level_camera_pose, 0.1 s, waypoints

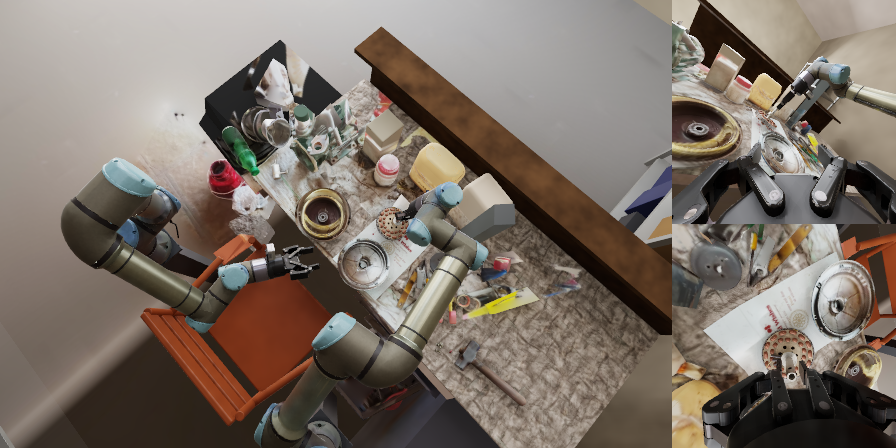R 248 1258 364, -26 97 5, -94 -23 -25, 30. L -64 1231 214, 96 17 24, 29 -61 -74, 87. Camera 1381, 0 96 26, 100 0 0
R562815341474597505406477475030 L484808304596517524529439426087

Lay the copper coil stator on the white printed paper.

R562817341476597505406478475000 L484808304596516524529439426088
